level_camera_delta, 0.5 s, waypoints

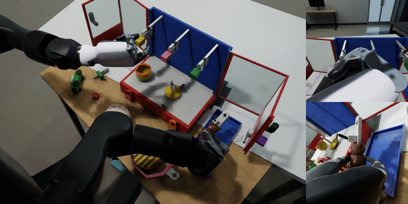R 183 749 362, -12 32 94, 75 65 -13, 32, tips -22 104 165, -24 156 181, -27 98 112, -47 103 114, -63 103 107. L -30 513 537, 60 27 75, 78 0 -62, 32, tips 48 108 158, 49 164 163, 42 111 102, 62 113 95, 78 117 89. Camera 821, 0 84 54, 100 0 0

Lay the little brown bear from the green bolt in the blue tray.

R501497491470519516468t500500500i500500500l500500500 L499498501500500498506t500500500i500500500
